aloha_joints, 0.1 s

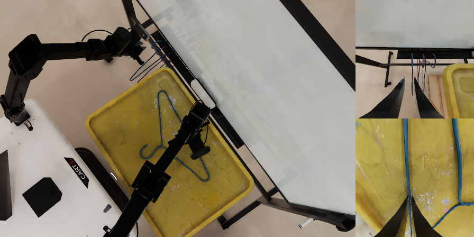R joints 16 143 116 -63 2 119, 453 -165 -48, -1 -1 -100, -98 21 1, 6. L joints -9 124 77 0 -3 -4, 538 225 2, 68 -5 -73, -7 -100 0, 18. Camera 279 -311 1304, 13 16 -98, 77 -64 0
[-0.162, 2.163, 1.351, 0.009, -0.052, -0.069, 0.21, 0.279, 2.488, 2.022, -1.094, 0.028, 2.079, 0.06]

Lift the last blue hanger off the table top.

[-0.212, 1.916, 1.131, 0.039, -0.049, -0.153, 0.28, 0.280, 2.484, 2.042, -1.120, 0.028, 2.079, 0.00]
